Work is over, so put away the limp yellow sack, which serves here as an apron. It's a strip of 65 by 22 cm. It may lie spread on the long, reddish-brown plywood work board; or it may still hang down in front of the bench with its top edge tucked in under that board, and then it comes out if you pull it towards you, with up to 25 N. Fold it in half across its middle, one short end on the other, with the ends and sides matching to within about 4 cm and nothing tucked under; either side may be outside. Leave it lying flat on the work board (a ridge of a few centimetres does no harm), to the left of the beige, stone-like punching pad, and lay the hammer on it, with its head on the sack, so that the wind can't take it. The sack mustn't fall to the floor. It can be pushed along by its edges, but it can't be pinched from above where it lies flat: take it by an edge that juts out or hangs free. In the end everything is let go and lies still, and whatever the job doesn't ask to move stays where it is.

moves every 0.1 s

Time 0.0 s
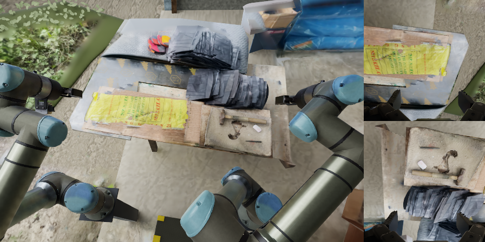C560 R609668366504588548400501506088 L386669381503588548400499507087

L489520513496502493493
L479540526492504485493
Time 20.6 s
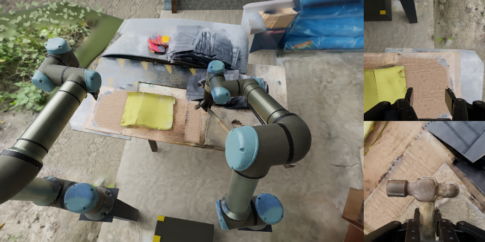C560 R538746409498600493587505550023 L388705404500600500402500518052

R448500509498533500490
R448501509498533499490
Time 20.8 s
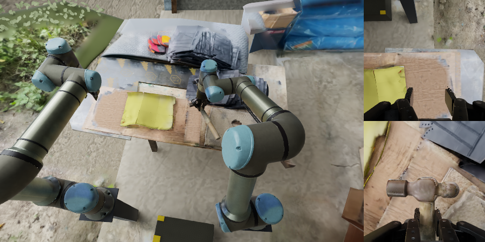C560 R529746410496600492595506530023 L388705404500600500402500518052

R448501509497533500490
R448501509497533500490
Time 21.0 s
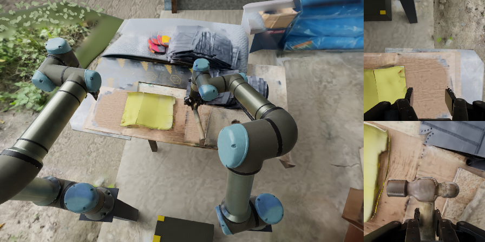C560 R519747412495599491599506510023 L388705404500600500402500518052

R448500509497533500490
R448500509497533499490
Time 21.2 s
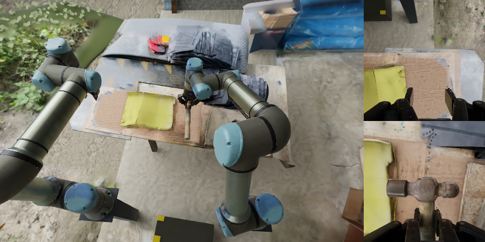C560 R512747413494599490600506494023 L388705404500600500402500518052

R448501509497532500490
R448501509497533500490
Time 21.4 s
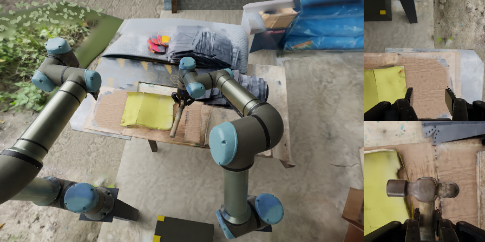C560 R501747415492599490595505468023 L388705404500600500402500518052

R448501509498533500490
R448500508498533500490
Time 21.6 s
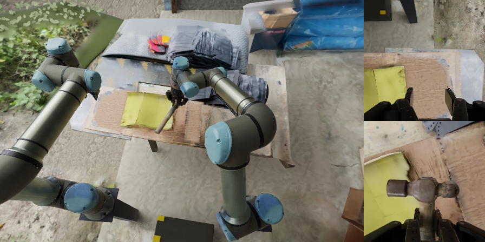C560 R494747416490599490588504453023 L388705404500600500402500518052

R448501508498532500490
R447500509497533500490
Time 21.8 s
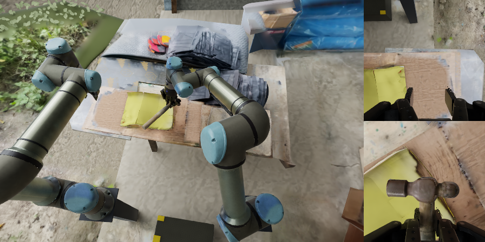C560 R484748417488599491577503436023 L388705404500600500402500518052

R447501510497533500490
R454506508497530500490
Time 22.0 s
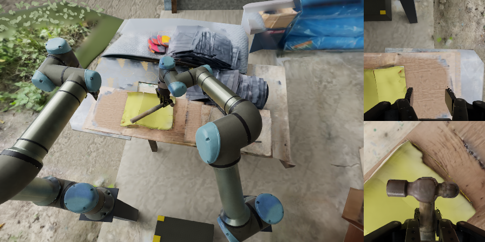C560 R473748419486599492558501418023 L388705404500600500402500518052

R460511506498527500490
R476524504499516500490
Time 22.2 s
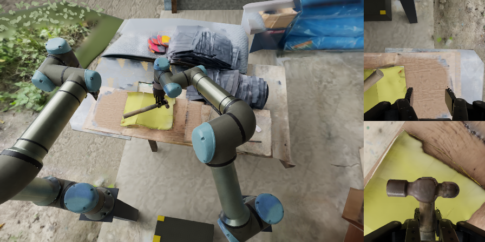C560 R468750420485599492547500412023 L388705404500600500402500518052

R486533503500507500490
R497532501
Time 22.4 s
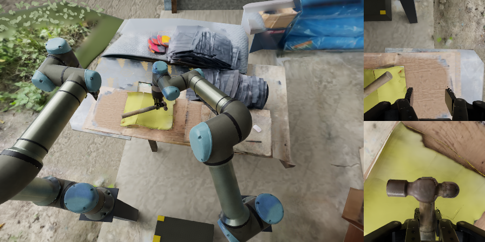C560 R464757420485599493541500409023 L388705404500600500402500518052

R498523500
R499515499
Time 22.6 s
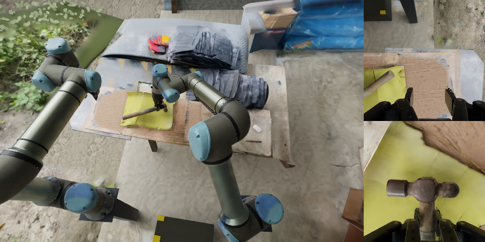C560 R464761420485599493541500409023 L388705404500600500402500518052

R499513499
R499507500
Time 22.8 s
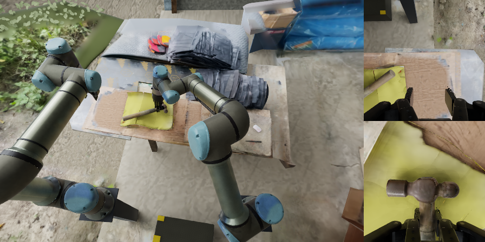C560 R464763420485599493541500409023 L388705404500600500402500518052

R499503500
hold
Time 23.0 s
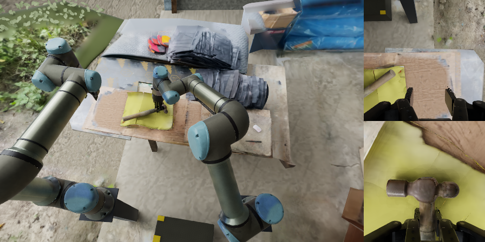C560 R464764420485599493541500409023 L388705404500600500402500518052

hold
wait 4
R499499500500500500514
